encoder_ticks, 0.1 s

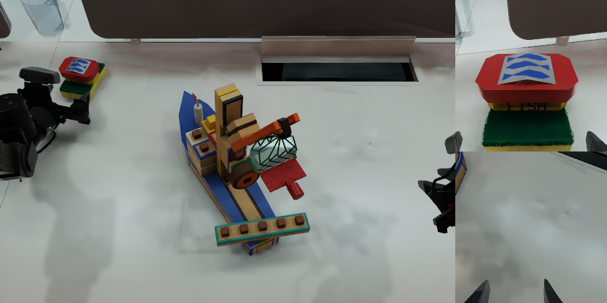R joints -20 67 54 -37 -38 -39, 323 -306 189, 65 40 -65, 53 -84 1, 39. L joints 11 140 82 47 23 5, 624 361 34, 95 -20 -24, -21 -98 0, 87. Camera -3 -8 719, 57 2 -82, 3 -100 0
1816,2812,2659,1624,1621,1605,39,2176,3643,2981,2582,2311,2107,87

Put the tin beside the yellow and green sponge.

1816,2812,2659,1624,1621,1605,40,2184,3568,2879,2616,2321,2105,89
